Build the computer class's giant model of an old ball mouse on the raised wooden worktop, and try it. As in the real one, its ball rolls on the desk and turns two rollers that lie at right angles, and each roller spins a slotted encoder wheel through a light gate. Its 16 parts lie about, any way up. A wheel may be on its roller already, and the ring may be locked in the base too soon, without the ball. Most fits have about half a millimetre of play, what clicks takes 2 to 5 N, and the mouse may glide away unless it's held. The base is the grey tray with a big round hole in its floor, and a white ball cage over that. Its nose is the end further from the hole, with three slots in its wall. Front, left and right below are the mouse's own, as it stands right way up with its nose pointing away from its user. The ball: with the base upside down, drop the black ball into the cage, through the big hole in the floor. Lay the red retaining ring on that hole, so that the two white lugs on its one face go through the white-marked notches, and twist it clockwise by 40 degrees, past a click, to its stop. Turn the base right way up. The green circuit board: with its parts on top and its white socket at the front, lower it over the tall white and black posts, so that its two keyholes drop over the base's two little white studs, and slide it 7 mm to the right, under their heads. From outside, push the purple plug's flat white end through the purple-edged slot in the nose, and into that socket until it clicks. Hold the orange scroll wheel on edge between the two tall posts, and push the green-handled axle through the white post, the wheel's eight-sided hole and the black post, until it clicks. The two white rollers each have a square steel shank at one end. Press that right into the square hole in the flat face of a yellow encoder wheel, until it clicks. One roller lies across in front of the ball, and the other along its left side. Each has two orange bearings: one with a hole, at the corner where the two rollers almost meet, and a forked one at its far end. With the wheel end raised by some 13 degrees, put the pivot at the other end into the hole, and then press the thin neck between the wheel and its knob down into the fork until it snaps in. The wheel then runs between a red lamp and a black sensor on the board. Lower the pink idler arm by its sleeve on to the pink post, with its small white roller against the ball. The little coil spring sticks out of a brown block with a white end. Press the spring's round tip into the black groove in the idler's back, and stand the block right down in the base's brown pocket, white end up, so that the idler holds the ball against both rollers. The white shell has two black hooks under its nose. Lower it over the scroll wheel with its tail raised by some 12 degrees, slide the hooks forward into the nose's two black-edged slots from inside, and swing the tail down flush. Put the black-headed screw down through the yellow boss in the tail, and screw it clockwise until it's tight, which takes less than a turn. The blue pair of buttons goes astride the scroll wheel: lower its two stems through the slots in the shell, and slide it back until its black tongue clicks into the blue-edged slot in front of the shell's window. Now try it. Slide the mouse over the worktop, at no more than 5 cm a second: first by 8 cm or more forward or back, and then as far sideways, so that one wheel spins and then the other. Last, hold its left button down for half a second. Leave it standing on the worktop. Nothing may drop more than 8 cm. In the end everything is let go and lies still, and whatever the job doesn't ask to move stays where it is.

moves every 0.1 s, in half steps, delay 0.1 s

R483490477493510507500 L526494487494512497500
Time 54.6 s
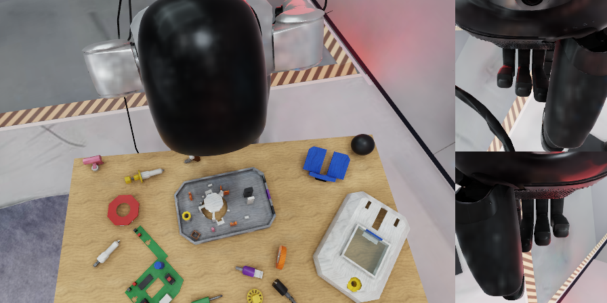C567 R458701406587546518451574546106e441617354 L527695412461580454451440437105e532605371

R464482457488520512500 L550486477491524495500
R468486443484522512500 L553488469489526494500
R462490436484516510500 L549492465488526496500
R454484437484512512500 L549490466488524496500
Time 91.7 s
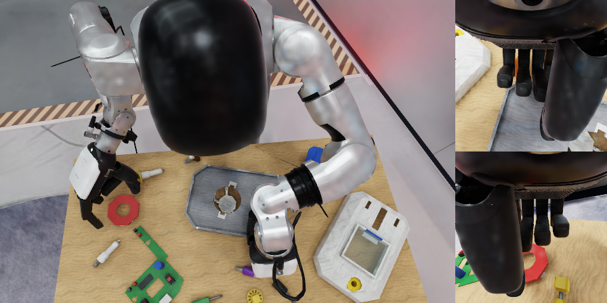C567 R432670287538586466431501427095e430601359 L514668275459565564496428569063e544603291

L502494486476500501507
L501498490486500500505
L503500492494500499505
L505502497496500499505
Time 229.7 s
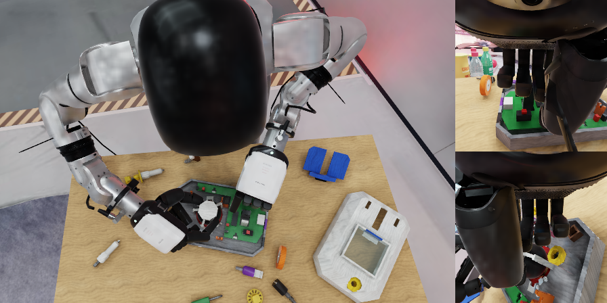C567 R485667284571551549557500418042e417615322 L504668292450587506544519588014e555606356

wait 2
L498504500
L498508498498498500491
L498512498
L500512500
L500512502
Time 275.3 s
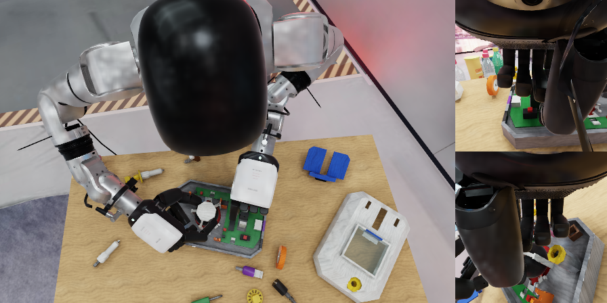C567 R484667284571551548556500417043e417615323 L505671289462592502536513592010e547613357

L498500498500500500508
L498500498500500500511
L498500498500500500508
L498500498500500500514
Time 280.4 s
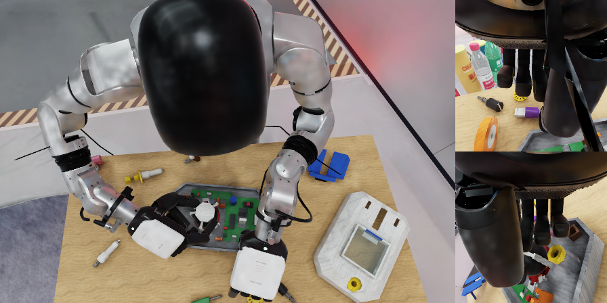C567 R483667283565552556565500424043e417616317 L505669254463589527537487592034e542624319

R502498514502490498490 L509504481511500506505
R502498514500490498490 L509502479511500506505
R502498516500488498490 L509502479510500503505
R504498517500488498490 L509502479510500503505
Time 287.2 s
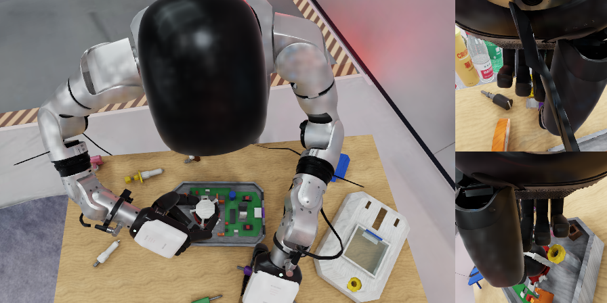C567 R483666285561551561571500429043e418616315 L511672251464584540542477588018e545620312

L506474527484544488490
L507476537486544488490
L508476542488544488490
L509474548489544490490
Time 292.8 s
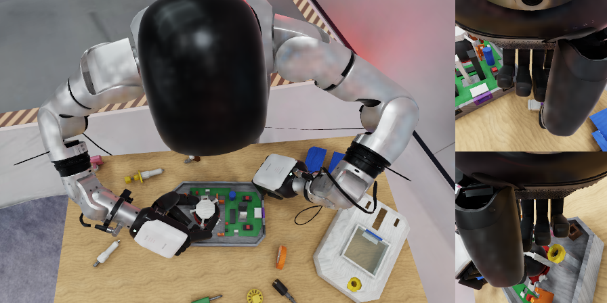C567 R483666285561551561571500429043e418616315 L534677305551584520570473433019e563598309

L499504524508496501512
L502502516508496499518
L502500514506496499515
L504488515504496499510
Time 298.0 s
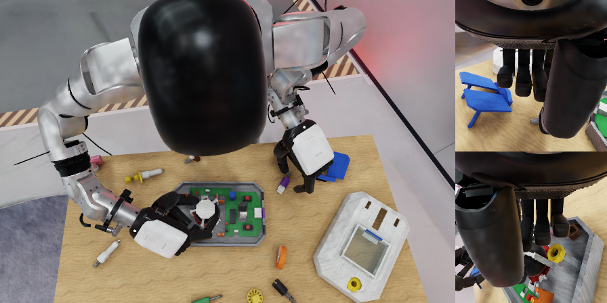C567 R483666285561551561571500429044e418616315 L538672307457586472448502585039e554603359

L499502518506498501505
L498502518506500501505
L498502518504500501505
L496502518504500501505
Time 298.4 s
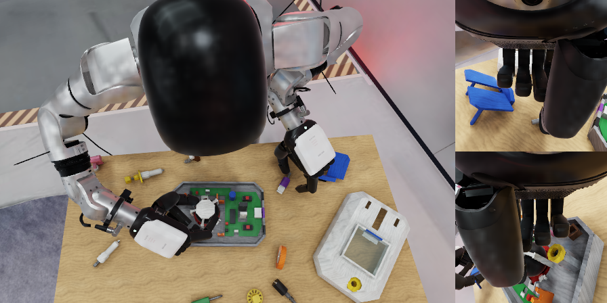C567 R483666285561551561571500429044e418616315 L539672307458586471445501583039e553603360

L496502512502502500505
L497502506502502498505
L499502506502502498505
L499502504502500500505
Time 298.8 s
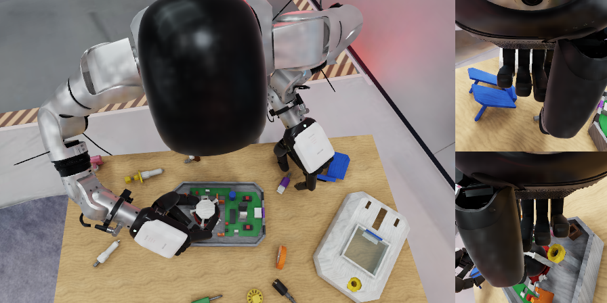C567 R483666285561551561571500429044e418616315 L538672308458586472445500584039e553603361

L500500500500500500505
L500500500500500500505
L502500500500500500505
L502500500500500500505
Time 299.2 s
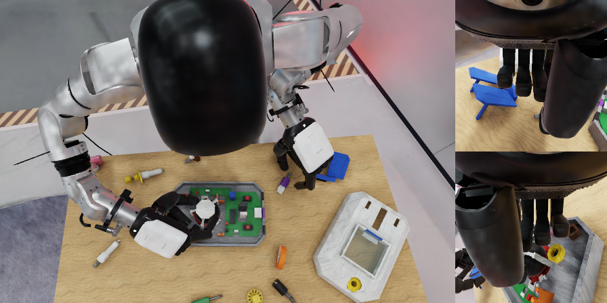C567 R483666285561551561571500429044e418616315 L538672309457586473445500584039e552603361

L497508494500484500505
L491516489502468500505
L495516493502472498505
L502516502505482497500
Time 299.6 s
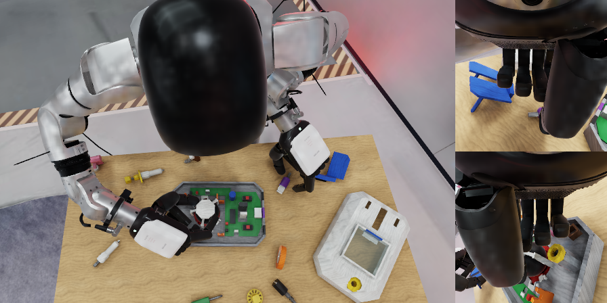C567 R483666285561551561571500429044e418616315 L536673307459585467436499577039e547608362

L500514500503486496500
L493516495502484500500
L496510497502492500500
L498512500502498498496
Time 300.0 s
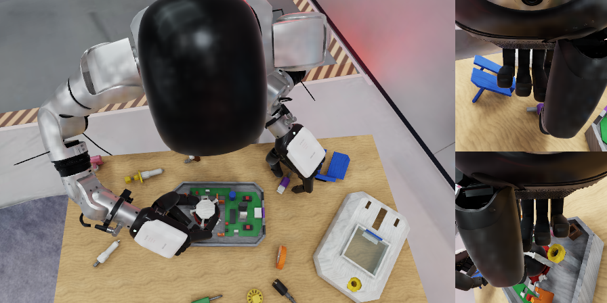C567 R483666285561551561571500429044e418616315 L536676306464586465429499571039e541613361

L496514497
L492516497
L492512497
L494508497
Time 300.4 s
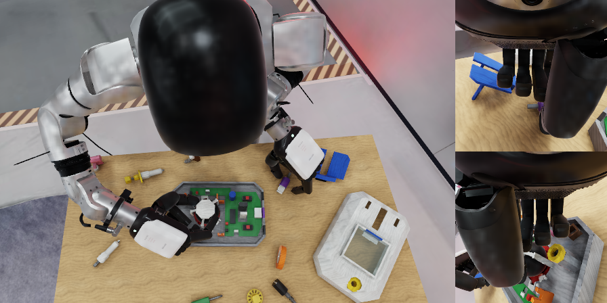C567 R483666285561551561571500429044e418616315 L536678306465587466429499570039e540614361

L494504497
L494502499498498502461
L496500497498498502461
L496500497498500502487
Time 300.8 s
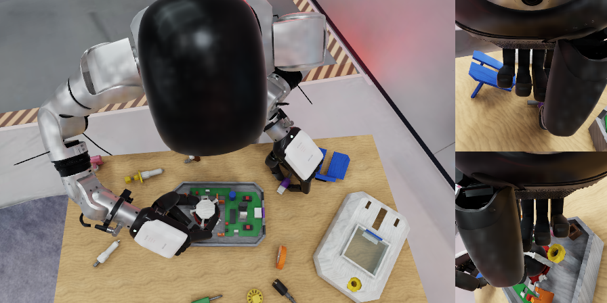C567 R483666285561551561571500429044e418616315 L536679306465587465429499570018e540614360

L496500499500500502487
L496500499500500502487
hold
hold
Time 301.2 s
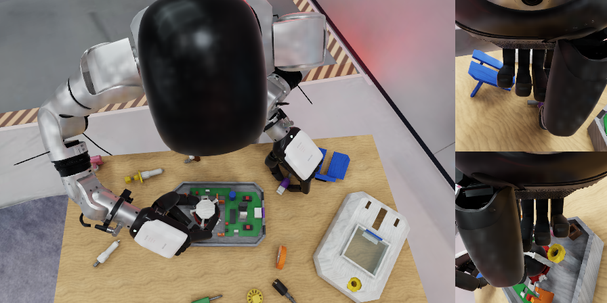C567 R483666285561551561571500429044e418616315 L536679306465587465429499570019e540614360

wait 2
L499490496500504500490
L499482494500508500490
L500466488500524500490
L499458482500536500490
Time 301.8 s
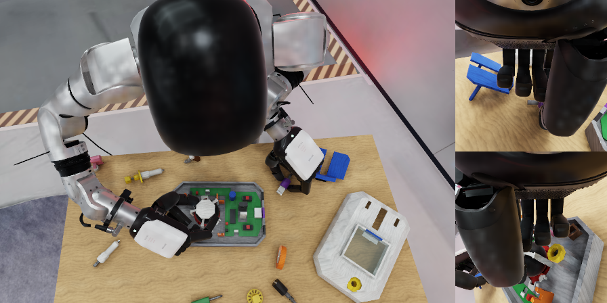C567 R483666285561551561571500429044e418616315 L536677305463587466431499572019e541613360

L500468486500528500490
L497484494500512502490
L498496498
hold
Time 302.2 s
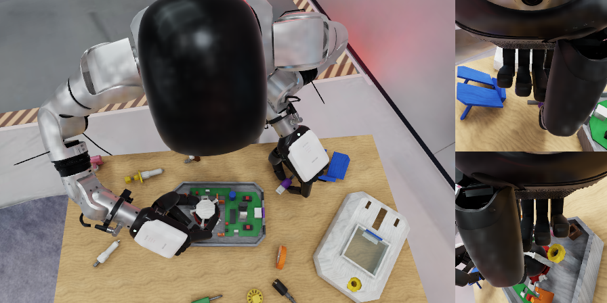C567 R483666285561551561571500429044e418616315 L535672304458586472442499581019e548611358

hold
hold
L504500499
hold
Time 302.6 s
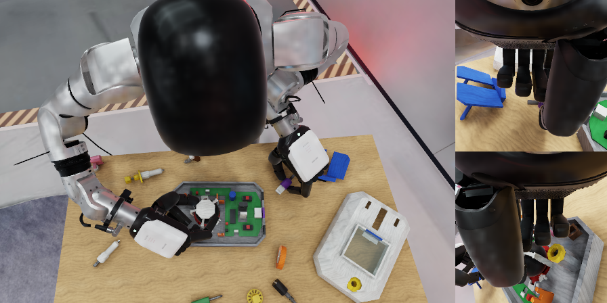C567 R483666285561551561571500429044e418616315 L535672304458586472442498581019e549610358

L508498485494514499490
L512496471490530501490
L514494458486540502490
L507496450485540508490
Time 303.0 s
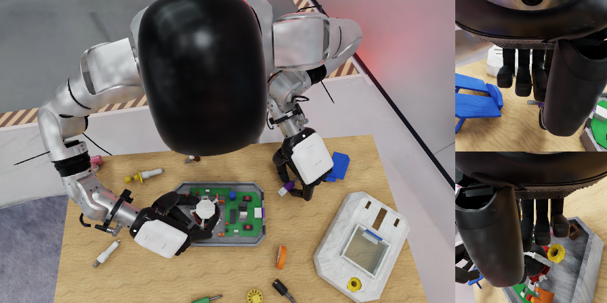C567 R483666285561551561571500429044e418616315 L537672301456586474452502588019e555606355

L500498443485540508490
L494500441487542506490
L488504442492542503490
L487506446496542501490
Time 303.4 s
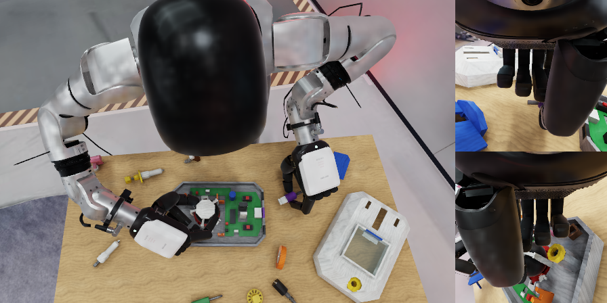C567 R483666285561551561571500429044e418616315 L537672293447583482476506597019e564599347

L491504464498528500490
L491506479503526496490
L491508479505530495490
L495506477505534493490
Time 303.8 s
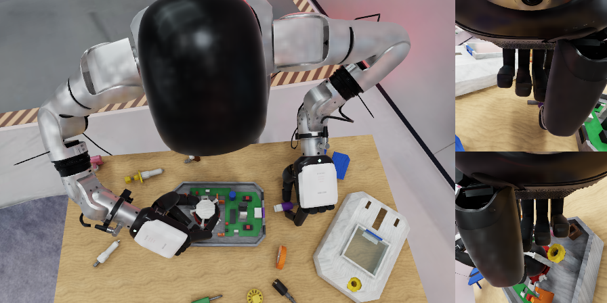C567 R483666285561551561571500429044e418616315 L534673288444583493496505600019e567596341

L497506481507532493490
L494508487507522493490
L494508487503516494490
L498504488501508496490
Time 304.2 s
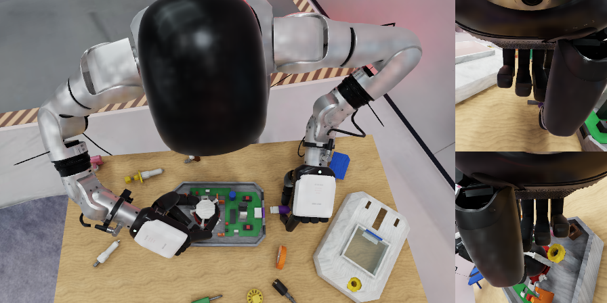C567 R483666285561551561571500429044e418616315 L532675287447584507514500599019e568594336

L500504488
L496506485
L494508485
L500504486
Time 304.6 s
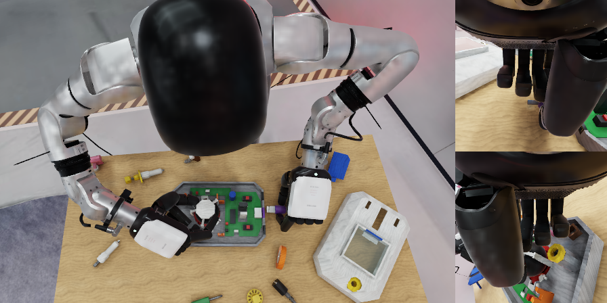C567 R483666285561551561571500429044e418616315 L531677287447584510517499599019e568596335

L504500486
L506498485
L506496485
L506496485
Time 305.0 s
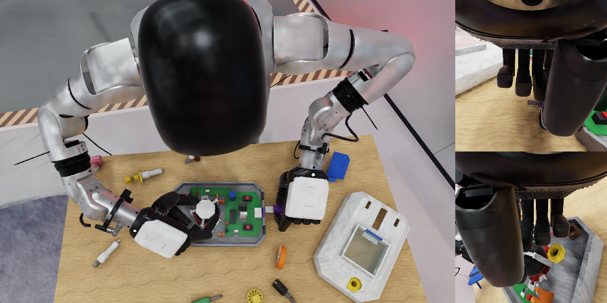C567 R483666285561551561571500429044e418616315 L530677287448585510517498598019e567597336

L506494483
L506496485
L505496491
L505498495
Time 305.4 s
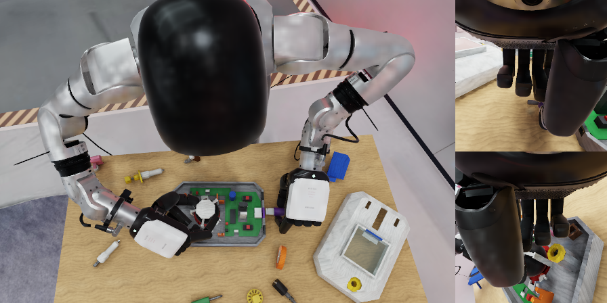C567 R483666285561551561571500429044e418616315 L530677286448585509517500599019e567598335

hold
hold
hold
hold
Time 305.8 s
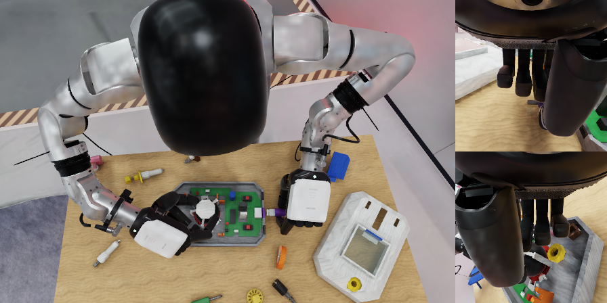C567 R483666285561551561571500429044e418616315 L531677285448585509517500599019e567598335

L498500500
L496500499
L494500499500500498490
L492500499
L490500501
L488500502
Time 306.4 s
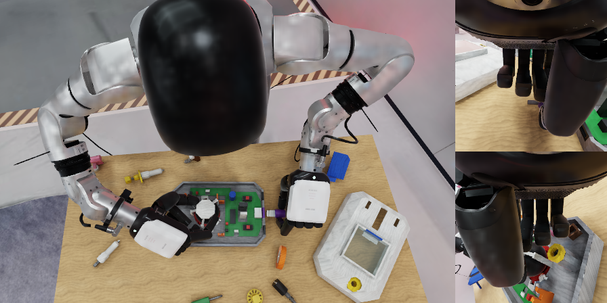C567 R483666285561551561571500429044e418616315 L531677285449586508516500599019e567598335

L488500502
L490500503
L492498503
L492496503
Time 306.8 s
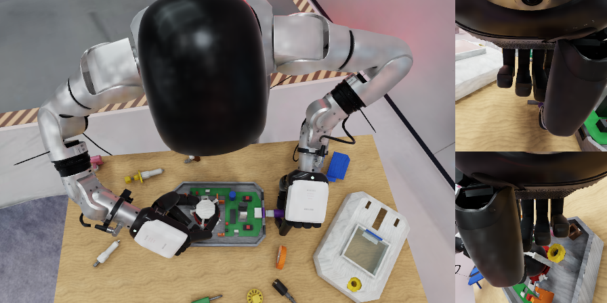C567 R483666285561551561571500429044e418616315 L530677285450586508516500599019e567599335

L492496501
L494498501
L496500501
L496502501
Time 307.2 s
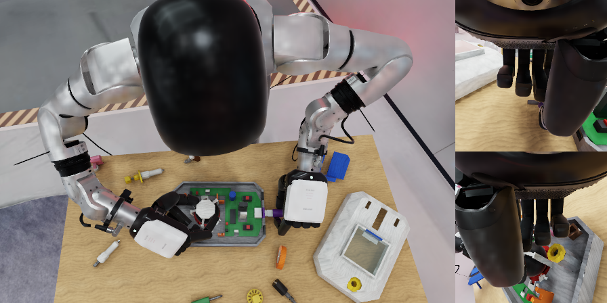C567 R483666285561551561571500429044e418616315 L529676285449586509516500599019e567599335

L496502501
L496504501
L498506502
L498506502
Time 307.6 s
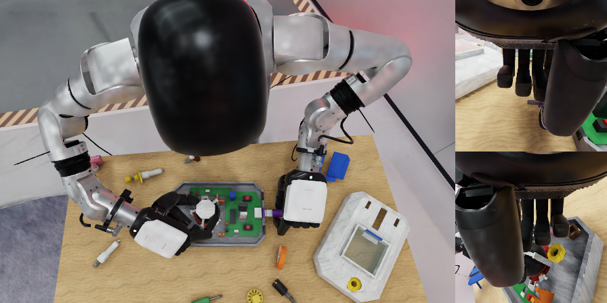C567 R483666285561551561571500429044e418616315 L529677285449586509516500599019e567599335

L498502502
hold
L498500502
L496498501
L494500501
L490500501
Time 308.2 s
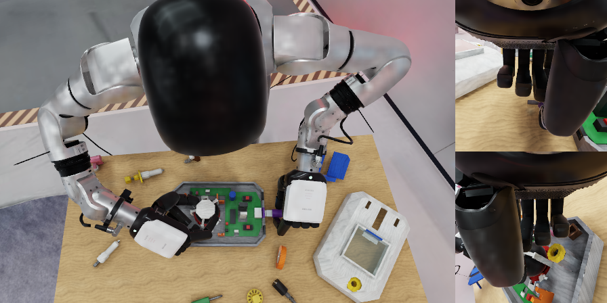C567 R483666285561551561571500429044e418616315 L529677285449586509516500599019e567599335

L492500501
L492500503
L492498503
L492498503
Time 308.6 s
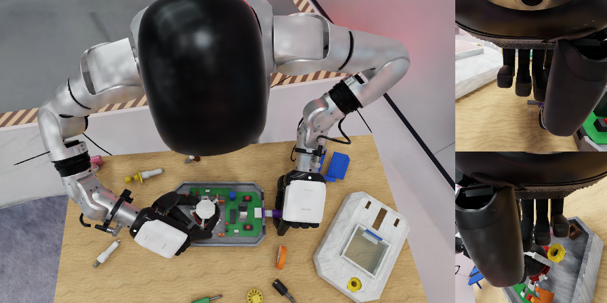C567 R483666285561551561571500429044e418616315 L529677285450586508516500599019e566600335

L492498503
L492500501
L492500501
L494500501
L494500501
L494500501
L494500501
L494500501
L496500501
L496500501
L496500501
L496500501
L496498501
L496500501
L496498501
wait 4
L496500499
L494500499
L492500501
L490500501
R502498500500500498490 L488500500
L484498500
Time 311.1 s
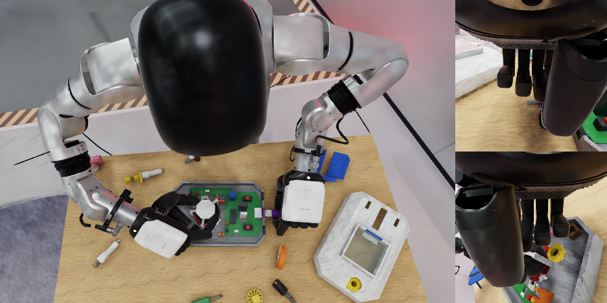C567 R483666285561551561571500429044e418616315 L529677285451587508516500599019e566601335

L482496501
R504496501 L484494500499502504490
R504496499 L486496500
R504496499 L484496500
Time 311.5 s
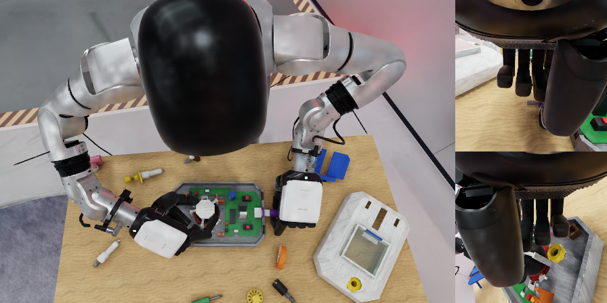C567 R483667285561551561571501429044e418616315 L527677285450586509516499599019e566601335

R504496501 L484496500
R504496499 L484496500
R504498501 L486496500
R502498500 L488496500
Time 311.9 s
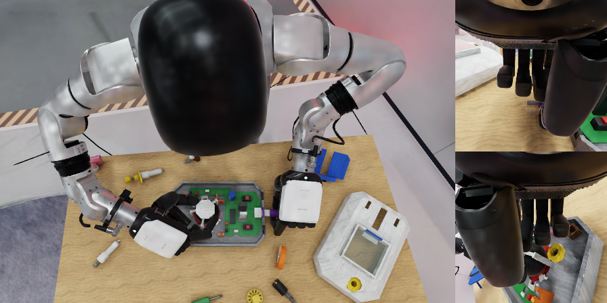C567 R483666285561551561571501429044e418616315 L527677285451587509516499599019e566601335

L488496500
L488496500
L486496500
L486496500
L486496500
L486496500
L486496500
L486496500
L486496500
L486496500
L486496500
L486496500
L486496500
L494496499500498502490
R500500500 L502496500500496500490
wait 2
R502498498 L496496499
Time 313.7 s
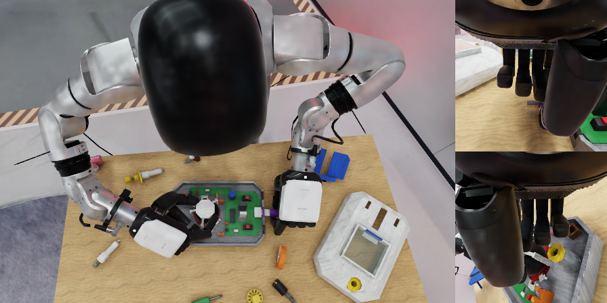C567 R483667285561550561571500429044e418616315 L527677285451587509515499599019e566602336

L494496499
L492496499
L492494501
L492494499
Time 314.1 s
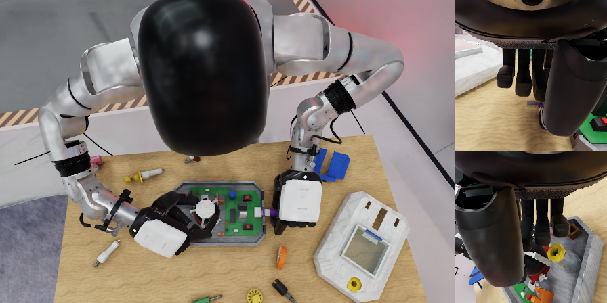C567 R483667285561550561571501429044e418616315 L527677285451587508514498599019e565602336

L491494495
L491496495
L491498495
L490498497
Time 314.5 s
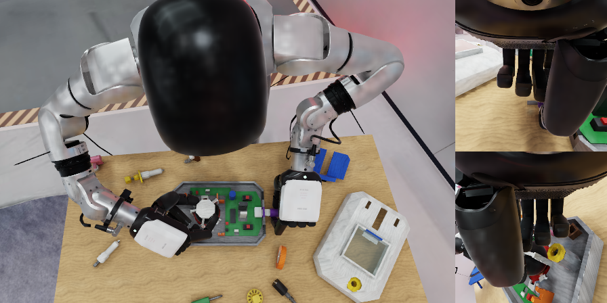C567 R483667285561551561571501429044e418616315 L528677285452587508514498599019e565602336

L490500499
L490498501
L490496501
L490496499
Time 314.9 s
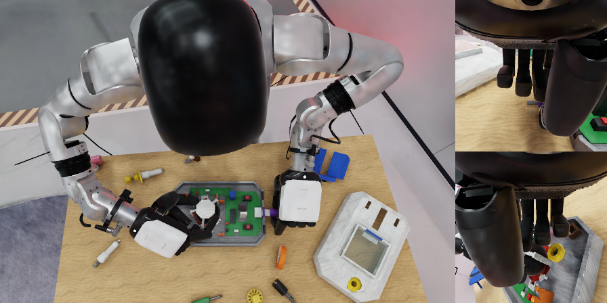C567 R483667285561551561571501429044e418616315 L527677285452587508514499599019e565602336

L488496498
R502498500 L486496498
L482496499499502506490
L480496499499502506490
R502498500 L478496499499502506490
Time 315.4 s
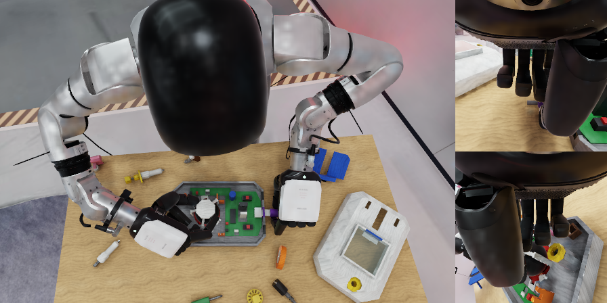C567 R483666285561551561571501429044e418616315 L527677285452587508514498599019e565603336

L480496499
R500498500 L482496499
L482496498497504504490
L482496498497504504490
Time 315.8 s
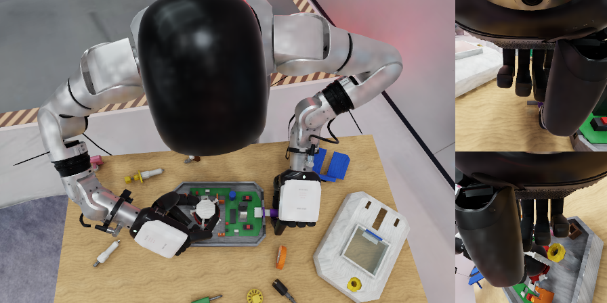C567 R484666285561551561571501429044e418616315 L527677285452588508513498599019e565603336

L482496499499504506490
L484496500499502506490
L482496499499502506490
L480496499499502506490
L482496499499502506490
L482496499499502506490
